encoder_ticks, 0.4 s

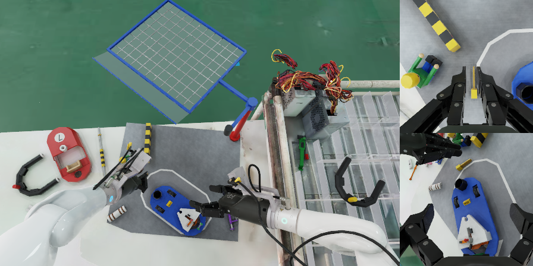R joints 87 -63 -69 26 -50 -63 37, 526 -2 141, 24 77 -58, 53 -61 -59, 98. L joints -103 72 99 -42 86 41 -72, 604 194 66, 38 -16 -91, -57 -82 -9, 14. Camera 447 23 918, 34 -3 -94, 3 -100 4
3039,1328,1263,2348,1474,1331,2473,98,876,2863,3173,1568,3031,2520,1232,14

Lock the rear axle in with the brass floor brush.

3039,1328,1263,2348,1474,1331,2473,99,831,2836,3202,1478,3076,2526,1329,9
